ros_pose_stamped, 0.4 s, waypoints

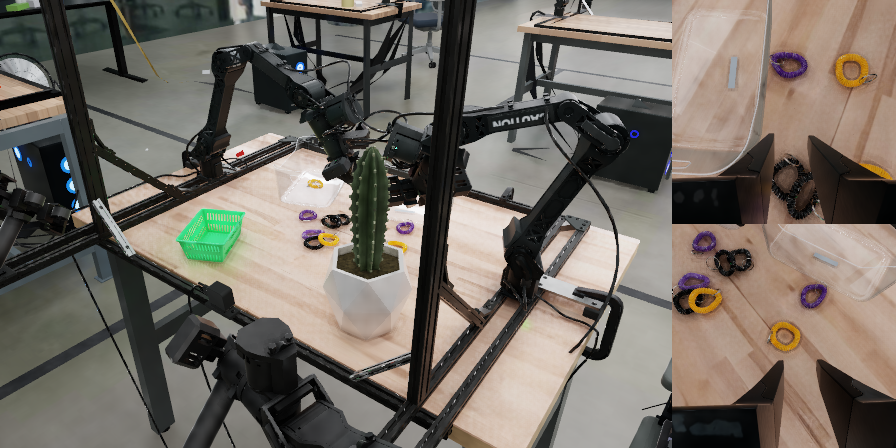R -21 -220 155, 35 45 -82, 80 -60 1, 23. L 56 -16 118, 23 -46 -86, -91 -41 -2, 23. Camera -941 -711 695, 69 53 -50, 61 -80 0
right_pose: {position: {x: -0.0215, y: -0.2202, z: 0.1549}, orientation: {x: -0.852, y: -0.430, z: -0.270, w: 0.129}}
right_gripper: {position: 0.0235}
left_pose: {position: {x: 0.0560, y: -0.0156, z: 0.1181}, orientation: {x: 0.809, y: -0.525, z: 0.228, w: 0.137}}
left_gripper: {position: 0.0227}

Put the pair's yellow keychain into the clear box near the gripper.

right_pose: {position: {x: -0.0217, y: -0.2201, z: 0.1550}, orientation: {x: -0.852, y: -0.430, z: -0.270, w: 0.129}}
right_gripper: {position: 0.0239}
left_pose: {position: {x: 0.0068, y: -0.1109, z: 0.0465}, orientation: {x: 0.792, y: -0.498, z: 0.302, w: 0.184}}
left_gripper: {position: 0.0237}
